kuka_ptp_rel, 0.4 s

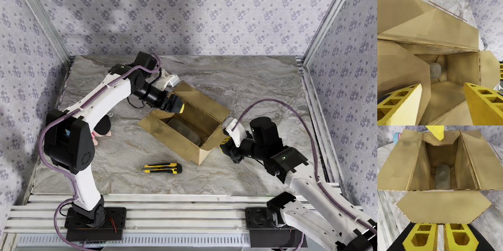R joints 29 48 32 -23 -20 -13, 213 -122 167, 47 65 -60, 79 -61 -4, 4. L joints -26 105 91 -55 38 0, 336 40 186, 0 -67 -74, -51 -64 58, 60. Camera -164 -9 923, 51 0 -86, 0 -100 0

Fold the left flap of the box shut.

R: PTP_REL {A1 -0.58, A2 0.41, A3 -1.03, A4 -1.31, A5 -0.33, A6 -0.62}
R: GRIP(3.2)
L: PTP_REL {A1 0.04, A2 0.10, A3 0.17, A4 -0.20, A5 0.10, A6 0.50}
L: GRIP(60.4)
